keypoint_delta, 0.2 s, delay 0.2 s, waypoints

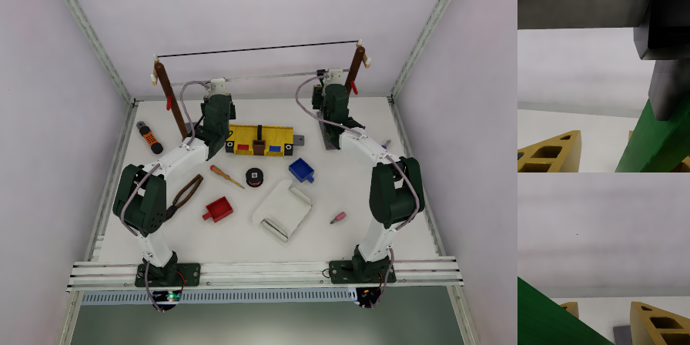R 212 693 719, 3 23 97, 100 -1 -3, 32. L -142 691 680, -12 23 97, 99 2 12, 30. Camera 950, -1 87 50, 100 1 0

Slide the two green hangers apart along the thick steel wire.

R504486497505490503496490502 L494483495501489503501489503
